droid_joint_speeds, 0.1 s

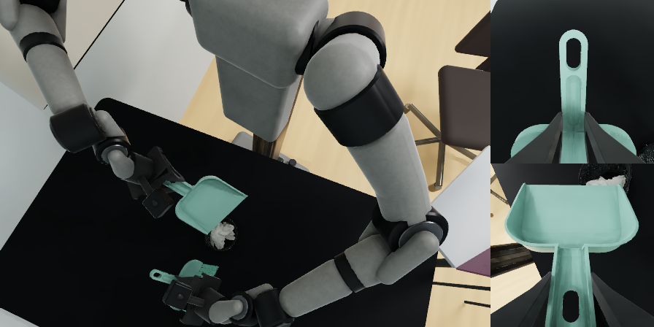R joints -44 58 -60 -135 51 67 -30, 304 -46 247, -26 43 -86, 88 -26 -40, 30. L joints -24 51 -46 -94 24 -5 -47, 485 75 162, 12 -85 -51, -99 -14 0, 18. Torso joints 709. Base. Camera 362 185 868, -28 -19 -94, -55 84 0

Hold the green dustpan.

[-0.01, 0.00, 0.00, 0.01, 0.00, 0.00, 0.00, 1.00, 0.00, 0.00, 0.00, 0.00, 0.00, 0.00, 0.00, 1.00, 0.000, 0.000, 0.000, 0.00]
